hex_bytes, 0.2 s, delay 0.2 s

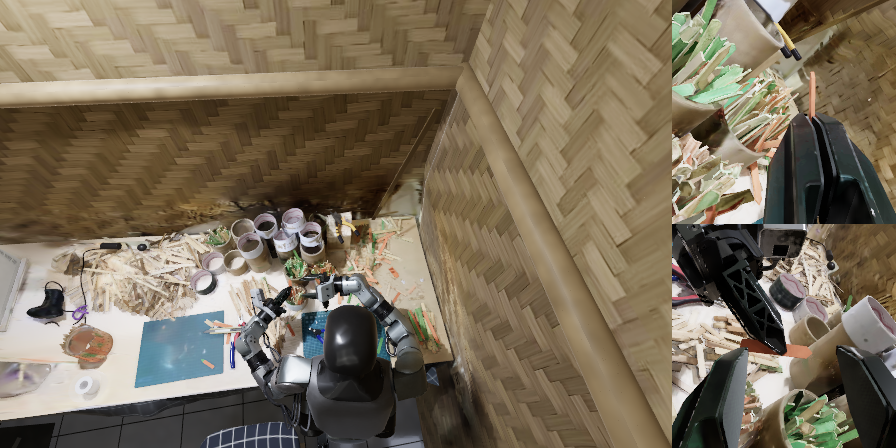R -95 994 395, -96 27 4, -13 -59 80, 44. L -149 1038 405, 59 1 81, 51 -78 -37, 1. Camera 1208, 1 84 54, 100 -1 0

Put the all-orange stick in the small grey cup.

80080080080080080076A8097E681182F7AC88EFFF
